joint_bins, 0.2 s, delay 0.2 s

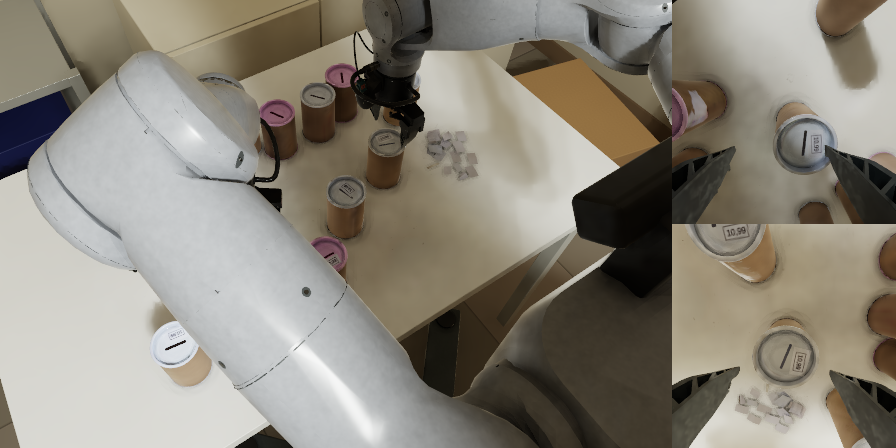R joints 3 -62 -24 -62 24 30 69, 516 -170 139, 0 -1 -100, 100 0 0, 81. L joints 151 76 -113 -82 43 -47 3, 469 158 140, 1 0 -100, 51 86 1, 82. Camera 8 273 852, 46 -29 -84, -54 -84 0

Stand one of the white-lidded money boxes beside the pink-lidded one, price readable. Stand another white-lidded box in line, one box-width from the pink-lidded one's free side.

128 128 128 128 128 128 128 255 129 128 130 130 130 128 132 255
